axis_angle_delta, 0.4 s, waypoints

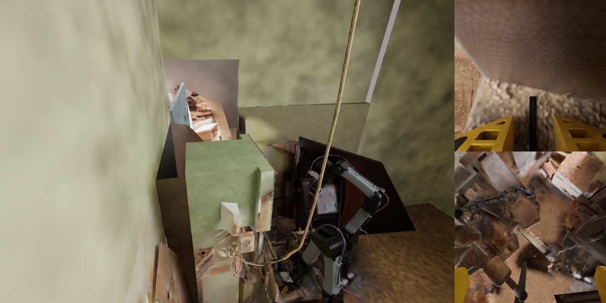R 274 -270 382, 50 0 -86, 2 -100 1, 93. L 245 224 18, 45 56 -70, 84 -53 11, 26. Camera 82 961 1201, 52 -73 -44, -81 -58 0

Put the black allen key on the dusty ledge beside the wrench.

right position: 0.0 0.0 0.0
left position: 0.2 -0.2 -1.2; rotation: -0.97 0.11 -0.20 1.1; gripper: 2.5
